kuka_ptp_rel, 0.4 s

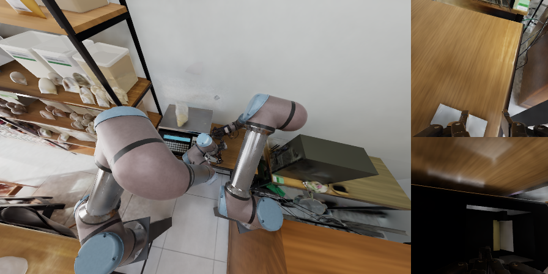R joints 64 -41 94 -73 -40 -163, 538 -193 103, -19 96 -21, -98 -20 1, 1. L joints 28 -51 113 -177 -107 -154, 354 -243 83, -6 -48 -87, -100 4 5, 45. Camera 68 2 876, 51 -18 -84, -18 -98 9

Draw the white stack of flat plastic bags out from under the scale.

R: PTP_REL {A1 0.39, A2 -1.49, A3 0.66, A4 -0.97, A5 -0.10, A6 2.05}
R: GRIP(0.2)
L: PTP_REL {A1 -0.50, A2 1.30, A3 0.83, A4 -2.15, A5 1.69, A6 -1.31}
L: GRIP(44.3)
